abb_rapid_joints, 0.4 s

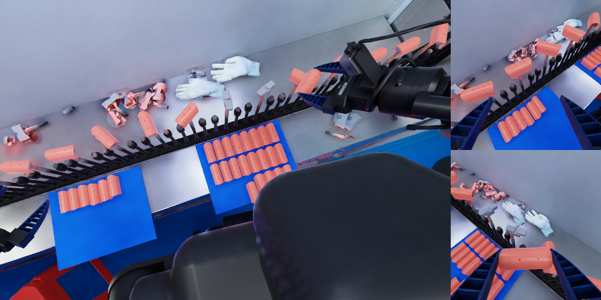R joints -26 -142 37 -142 -46 -13 -34, 358 -209 343, 61 51 -61, 69 -72 9, 74. L joints 46 58 67 -96 -55 -79 -25, 244 510 315, 71 -40 -57, -50 -87 -1, 102. Camera 124 66 843, 23 -6 -97, -23 -97 0
T_ROB_R: MoveAbsJ [-26.4,-141.8,37.0,-142.1,-45.9,-12.7,-34.2], vmax, fine, tool0;
T_ROB_R: g_MoveTo 73.6;
T_ROB_L: MoveAbsJ [45.8,58.5,66.5,-96.1,-54.7,-78.5,-25.4], vmax, fine, tool0;
T_ROB_L: g_MoveTo 102.2;

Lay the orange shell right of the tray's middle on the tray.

T_ROB_R: MoveAbsJ [-36.9,-116.9,55.9,-141.9,-33.7,2.2,-39.8], vmax, fine, tool0;
T_ROB_R: g_MoveTo 67.2;
